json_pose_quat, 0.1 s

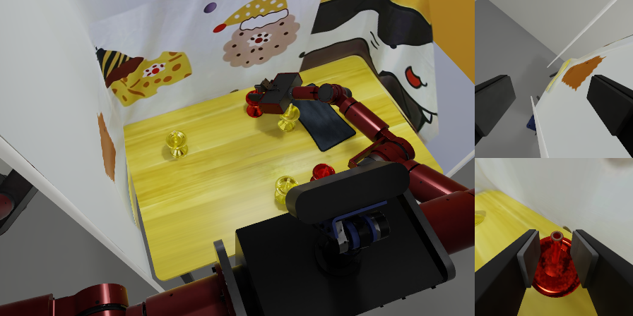R 662 -126 106, 63 56 -54, 67 -74 0, 33. L 351 507 428, 58 1 -82, 49 -80 34, 78. Camera -89 196 1169, 44 -15 -88, -32 -95 0
{"right": {"position": [0.662, -0.126, 0.106], "rotation": [0.173, -0.818, -0.314, -0.450], "gripper": 0.033}, "left": {"position": [0.351, 0.507, 0.428], "rotation": [0.093, 0.903, 0.303, 0.289], "gripper": 0.078}}

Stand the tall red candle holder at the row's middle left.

{"right": {"position": [0.664, -0.124, 0.104], "gripper": 0.000}, "left": {"gripper": 0.077}}
